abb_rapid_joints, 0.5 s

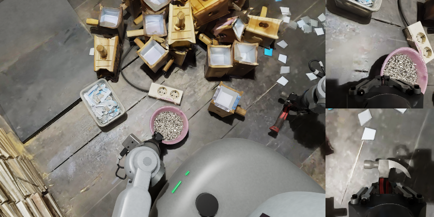R joints -112 61 51 102 113 -20 54, 51 -486 81, 1 -10 -100, -98 -22 1, 24. L joints 37 -68 38 -83 -102 24 -47, 354 -54 75, 17 -33 -93, 1 -94 33, 5. Camera 262 9 1012, 15 -17 -97, -74 -68 0
T_ROB_R: MoveAbsJ [-112.5,60.8,51.2,101.9,112.7,-20.0,53.5], vmax, fine, tool0;
T_ROB_R: g_MoveTo 24.1;
T_ROB_L: MoveAbsJ [36.9,-67.6,38.1,-83.0,-102.1,23.7,-47.3], vmax, fine, tool0;
T_ROB_L: g_MoveTo 4.6;

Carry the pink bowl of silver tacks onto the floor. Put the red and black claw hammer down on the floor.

T_ROB_R: MoveAbsJ [-114.4,60.0,53.4,105.9,114.3,-20.6,55.7], vmax, fine, tool0;
T_ROB_R: g_MoveTo 0.0;
T_ROB_L: MoveAbsJ [36.5,-67.1,38.0,-84.7,-102.8,23.6,-48.0], vmax, fine, tool0;
T_ROB_L: g_MoveTo 0.0;
